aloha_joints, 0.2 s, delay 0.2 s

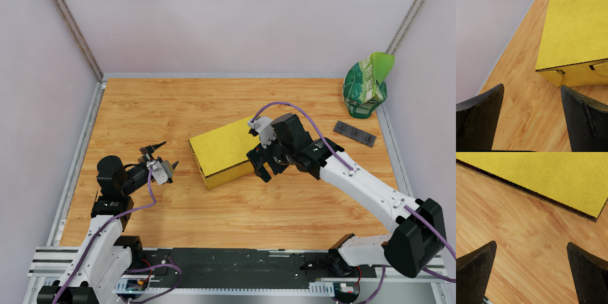R joints 37 76 63 -37 -7 -6, 259 -88 158, 42 47 -77, 73 -69 -2, 85. L joints -1 43 17 16 45 46, 278 199 183, 68 -72 -12, -62 -48 -62, 65. Camera -162 10 956, 50 2 -87, 1 -100 -1
[-0.020, 0.753, 0.302, 0.278, 0.785, 0.811, 0.74, 0.648, 1.329, 1.091, -0.644, -0.115, -0.112, 0.96]

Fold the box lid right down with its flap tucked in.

[-0.041, 0.695, 0.428, -0.051, 0.619, 0.631, 0.87, 0.505, 0.995, 0.968, -0.608, -0.118, -0.094, 1.00]
